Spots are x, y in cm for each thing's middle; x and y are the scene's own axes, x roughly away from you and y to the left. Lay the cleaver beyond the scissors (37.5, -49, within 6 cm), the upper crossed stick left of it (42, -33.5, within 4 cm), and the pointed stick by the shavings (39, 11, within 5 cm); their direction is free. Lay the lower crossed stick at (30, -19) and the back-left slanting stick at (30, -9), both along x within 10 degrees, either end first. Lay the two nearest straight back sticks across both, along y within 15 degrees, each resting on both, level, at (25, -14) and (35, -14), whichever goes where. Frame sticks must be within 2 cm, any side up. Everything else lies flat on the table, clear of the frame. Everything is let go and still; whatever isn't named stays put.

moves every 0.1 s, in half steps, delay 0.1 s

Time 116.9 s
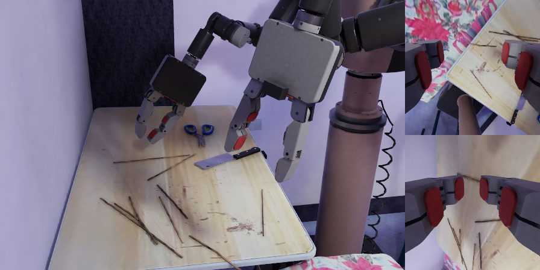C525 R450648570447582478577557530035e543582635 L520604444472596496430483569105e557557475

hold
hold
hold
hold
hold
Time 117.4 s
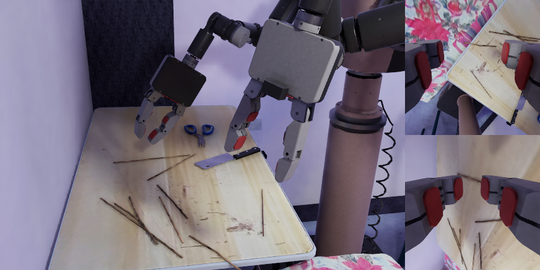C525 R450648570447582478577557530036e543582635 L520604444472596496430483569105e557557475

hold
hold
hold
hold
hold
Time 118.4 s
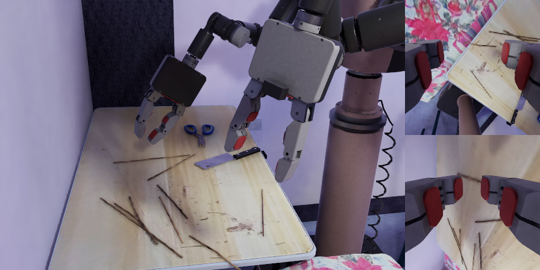C525 R450648570447582478577557530036e543582635 L520604444472596496430483569105e557557475

hold
R500502496500496500500e500500502
R506504485500486500500e494500513
R512508471498474502500e488500529
R516510466498462502500e486502545
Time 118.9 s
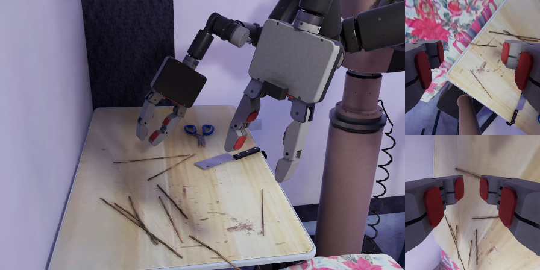C525 R452649567450582474574557535035e542582637 L520604444472596496430483569105e557557475

R527508463498454504500e483498552
R535504460495452505500e484498561
R545502463495450507500e486494563
R548496470493452507500e488492563
R549494476491458507500e491490559
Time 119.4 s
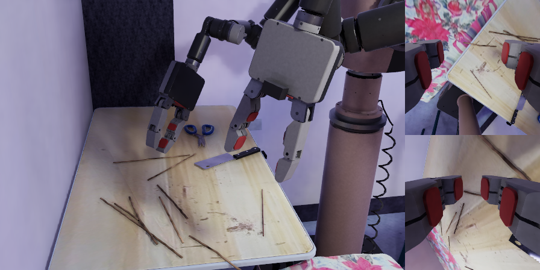C525 R462650556463578450549562561036e539582651 L520604444472596496430483569105e557557475

R544490483491468505500e494490552
R535494490495476505500e495492538
R521494495498486504500e497494522
R508500501e499498510
hold
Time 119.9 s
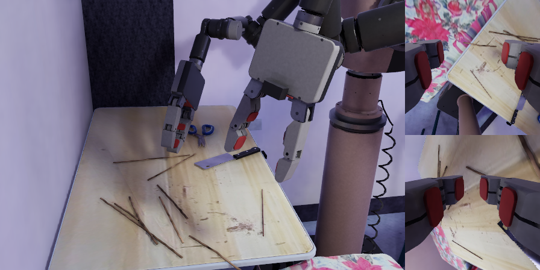C525 R471648552472574439531567567035e537580661 L520604444472596496430483569105e557557475

hold
hold
hold
hold
hold
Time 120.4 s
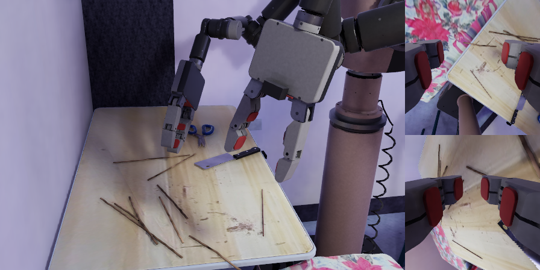C525 R471648552472574439531567567037e537580661 L520604444472596496430483569105e557557475

hold
hold
hold
hold
hold
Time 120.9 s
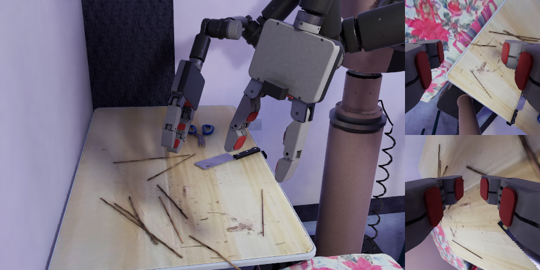C525 R471648552472574439531567567034e537580661 L520604444472596496430483569105e557557475

hold
hold
hold
hold
hold
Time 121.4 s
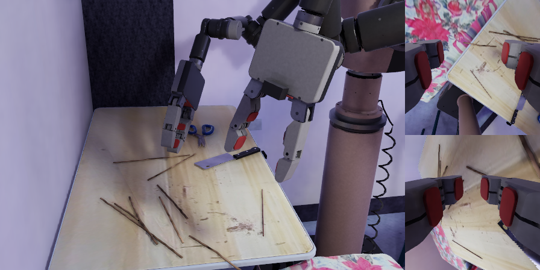C525 R471648552472574439531567567037e537580661 L520604444472596496430483569105e557557475

hold
hold
hold
hold
hold
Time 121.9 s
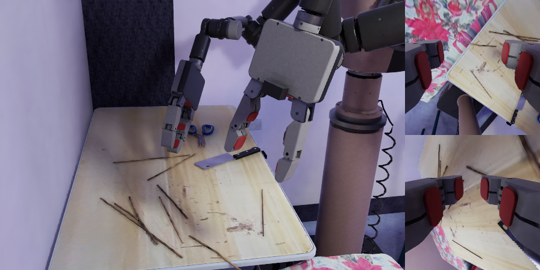C525 R471648552472574439531567567035e537580661 L520604444472596496430483569105e557557475

hold
hold
hold
hold
hold
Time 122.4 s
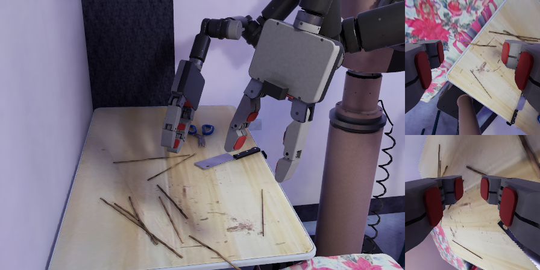C525 R471648552472574439531567567037e537580661 L520604444472596496430483569105e557557475

hold
hold
hold
hold
hold
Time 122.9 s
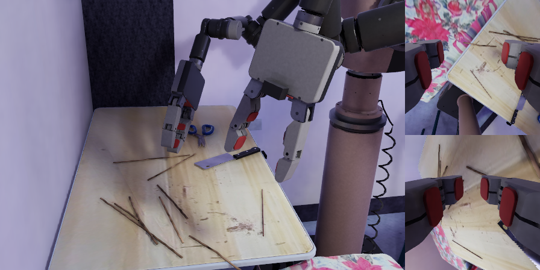C525 R471648552472574439531567567034e537580661 L520604444472596496430483569105e557557475

hold
hold
hold
hold
hold
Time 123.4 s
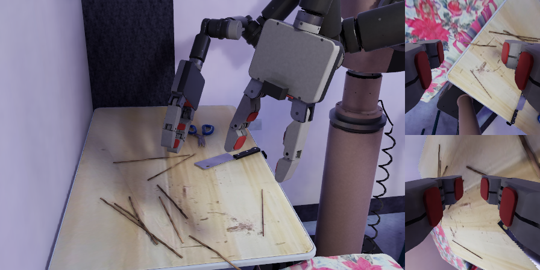C525 R471648552472574439531567567037e537580661 L520604444472596496430483569105e557557475

hold
hold
hold
hold
hold
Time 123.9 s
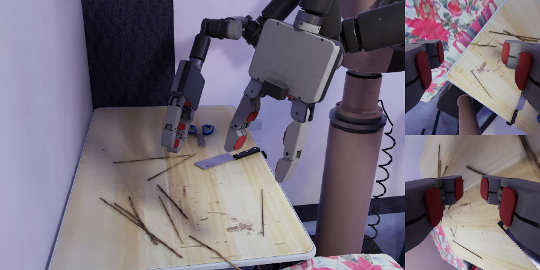C525 R471648552472574439531567567034e537580661 L520604444472596496430483569105e557557475

hold
hold
hold
hold
hold
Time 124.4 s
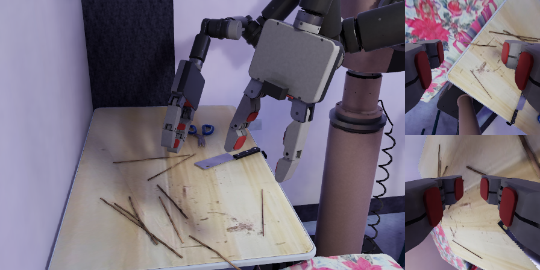C525 R471648552472574439530567567036e537580661 L520604444472596496430483569105e557557475

hold
hold
hold
hold
hold
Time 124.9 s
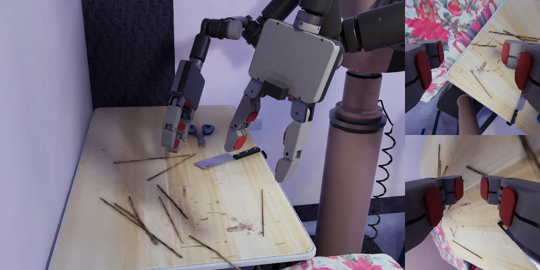C525 R471648552472574439530567567034e537580661 L520604444472596496430483569105e557557475

R500500500500500500505
hold
hold
hold
hold
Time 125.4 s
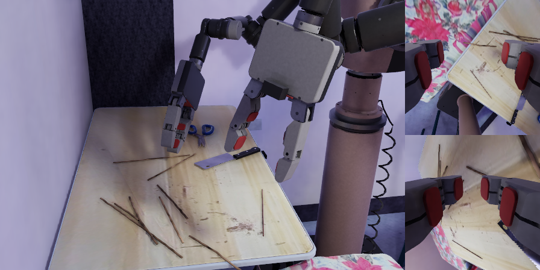C525 R471648552472574439530567567037e537580661 L520604444472596496430483569105e557557475

hold
hold
R500512498
R500524500
R498526500
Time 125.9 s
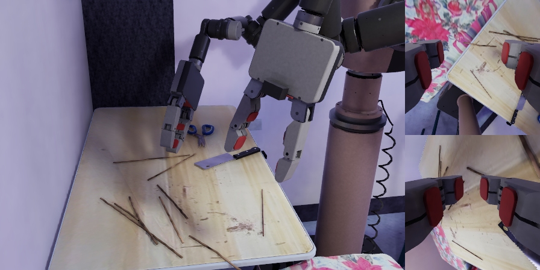C525 R470649552472574439530568567034e538581661 L520604444472596496430483569105e557557475

R500528500e520534482
R500528500e525538481
R502530496
R502526496
R502526502
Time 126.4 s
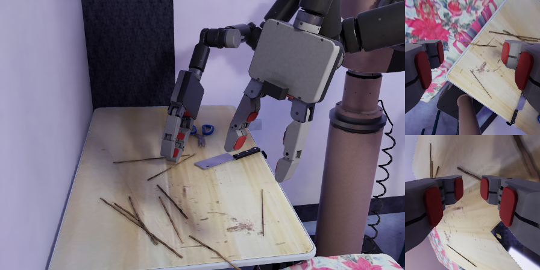C525 R470657552472574439530567568036e541586658 L520604444472596496430483569105e557557475

R503524506
R503514506e512516499
R502504502e508512497
R502502496498504500500
R503500494498508500500
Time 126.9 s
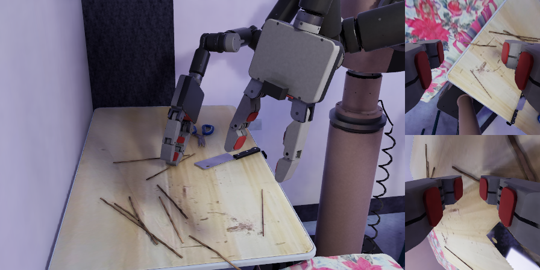C525 R470660553471573439530568567035e544589657 L520604444472596496430483569105e557557475

R507502489500518500500
R510502485500526500500
R516502482498526500500
R514500482498528500500e555544446
R515500480500528500500e558540437
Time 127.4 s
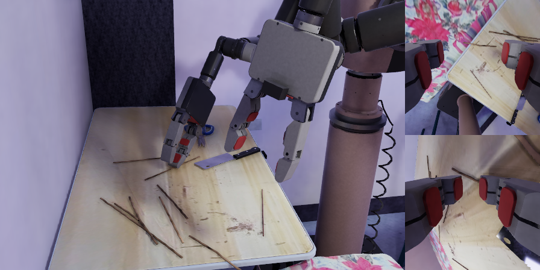C525 R471660550460573445542568560035e551597652 L520604444472596496430483569105e557557475

R512498481498528500500
R512498483498528500500
R514502484500528498500
R512500483500528500500e546506435
R512498483498528500500e544502439
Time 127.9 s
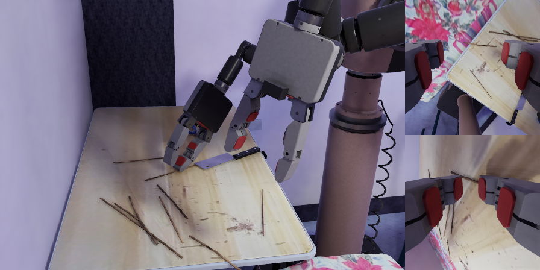C525 R474660546447573457556568547035e562602637 L520604444472596496430483569105e557557475

R516500484498530498500
R512498485500530500500
R509498489500520500500
R507498493500512500500
R502500498498508500500
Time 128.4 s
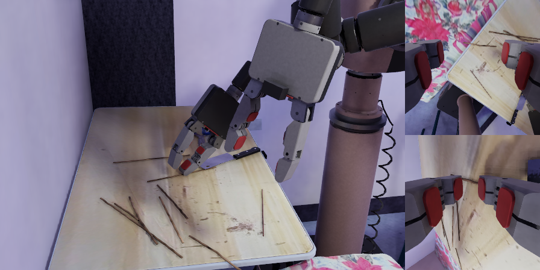C525 R477660542440574469566568533035e569600623 L520604444472596496430483569105e557557475

hold
R496484501
R492468499
R494440499
R496414500e475476487
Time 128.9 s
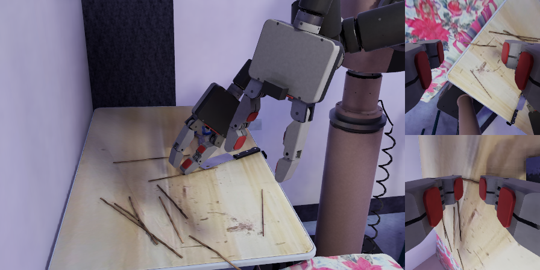C525 R477657542440574471567567532037e569599622 L520604444472596496430483569105e557557475

R496444498e478484495
R496482500
hold
R498498504
R498498502
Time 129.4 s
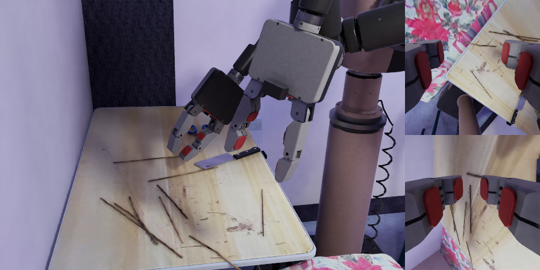C525 R477647541439574470566568532035e566596620 L520604444472596496430483569105e557557475

hold
hold
hold
hold
hold
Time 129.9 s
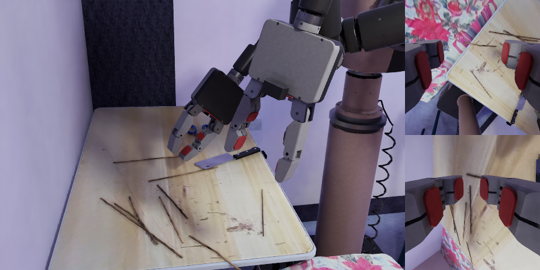C525 R477647541439574470566568532036e566596620 L520604444472596496430483569105e557557475

hold
hold
hold
hold
hold
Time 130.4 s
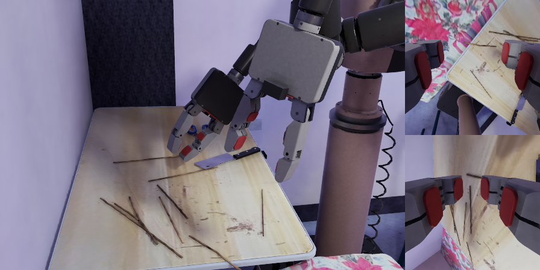C525 R477647541439574470567568532035e566596620 L520604444472596496430483569105e557557475

hold
hold
hold
hold
hold
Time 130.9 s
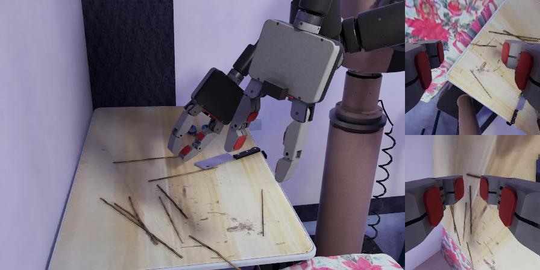C525 R477647541439574470567568532035e566596620 L520604444472596496430483569105e557557475

hold
hold
hold
hold
hold
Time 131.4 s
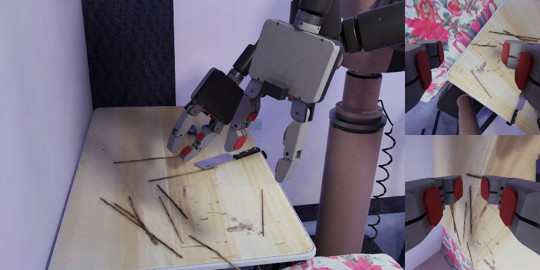C525 R477647541439574470567568532036e566596620 L520604444472596496430483569105e557557475

hold
hold
hold
hold
hold
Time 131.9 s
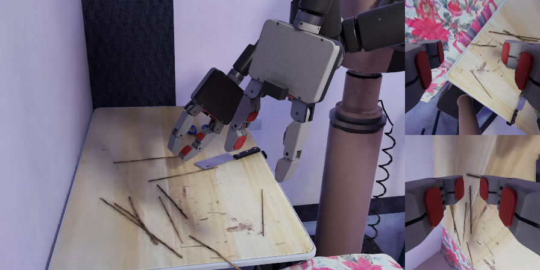C525 R477647541439574470567568532035e566596620 L520604444472596496430483569105e557557475

hold
hold
hold
hold
hold
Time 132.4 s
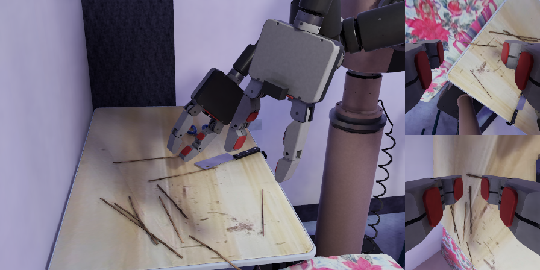C525 R477647541439574470567568532036e566596620 L520604444472596496430483569105e557557475

hold
hold
hold
hold
hold
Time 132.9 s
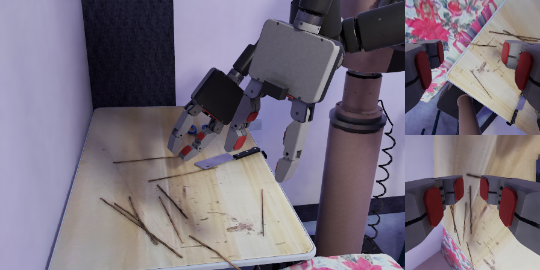C525 R477647541439574470567568532035e566596620 L520604444472596496430483569105e557557475

hold
hold
hold
hold
hold
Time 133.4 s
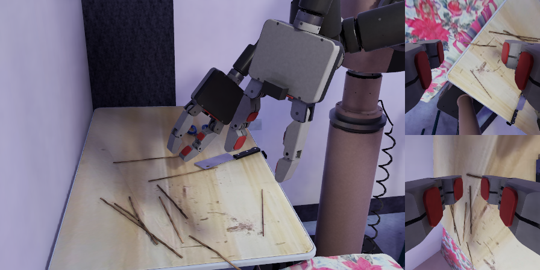C525 R477647541439574470567568532037e566596620 L520604444472596496430483569105e557557475

hold
hold
hold
hold
hold
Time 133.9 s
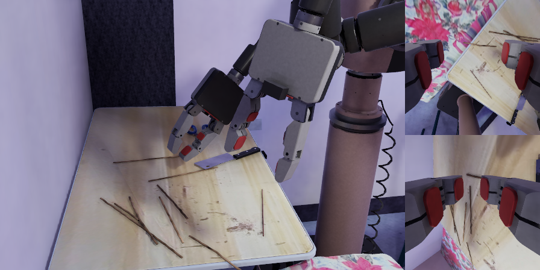C525 R477647541439574470567568532034e566596620 L520604444472596496430483569105e557557475

hold
hold
hold
hold
hold
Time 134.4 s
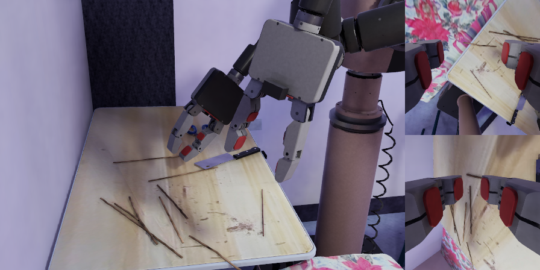C525 R477647541439574470567568532037e566596620 L520604444472596496430483569105e557557475

hold
hold
hold
hold
hold
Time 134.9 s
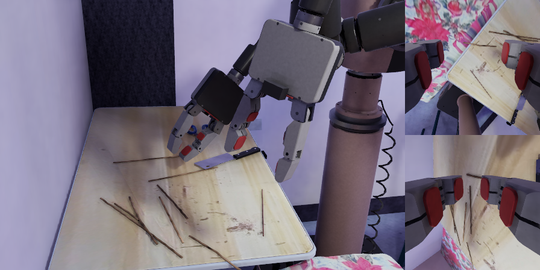C525 R477647541439574470567568532035e566596620 L520604444472596496430483569105e557557475

hold
hold
hold
hold
hold
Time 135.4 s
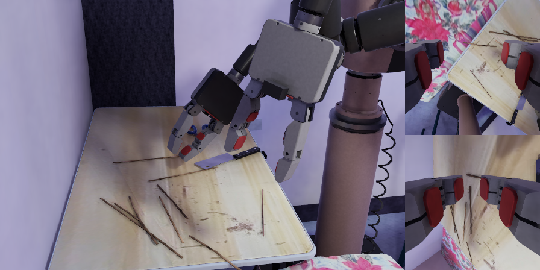C525 R477647541439574470567568532036e566596620 L520604444472596496430483569105e557557475

hold
hold
hold
hold
hold
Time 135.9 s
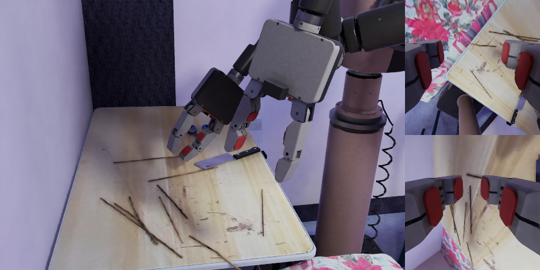C525 R477647541439574470567568532035e566596620 L520604444472596496430483569105e557557475

hold
hold
hold
hold
hold
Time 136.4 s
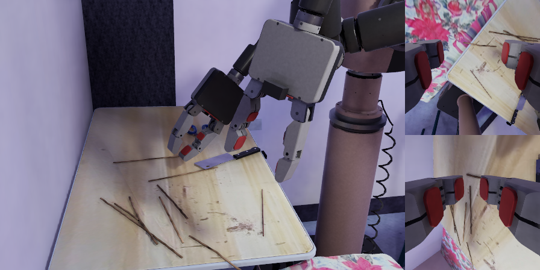C525 R477647541439574470567568532035e566596620 L520604444472596496430483569105e557557475

hold
hold
hold
hold
hold
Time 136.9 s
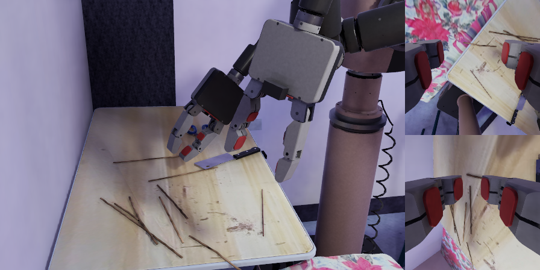C525 R477647541439574470567568532036e566596620 L520604444472596496430483569105e557557475

hold
hold
hold
hold
hold
